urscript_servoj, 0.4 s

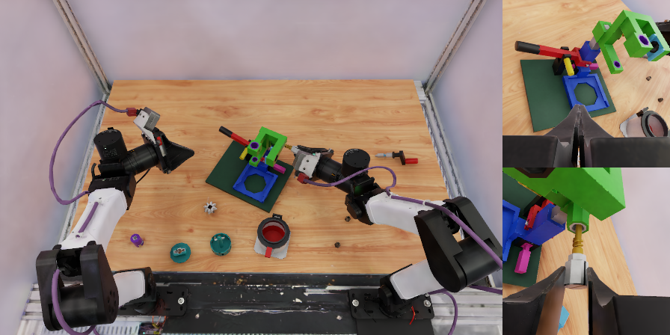R joints 24 85 30 43 -27 -52, 358 -84 159, 61 78 -16, 61 -33 72, 22. L joints 7 69 38 12 58 -8, 324 199 214, 61 -77 -17, -67 -62 41, 0. Camera -172 22 954, 52 2 -86, 1 -100 -2
servoj([0.4271, 1.4752, 0.5322, 0.7579, -0.4732, -0.9082]) # right
rq_move(192) # right
servoj([0.1308, 1.2069, 0.6656, 0.2083, 1.0061, -0.1395]) # left
rq_move(255) # left

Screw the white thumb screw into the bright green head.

servoj([0.4589, 1.5109, 0.5695, 0.7612, -0.4258, -0.8965]) # right
rq_move(229) # right
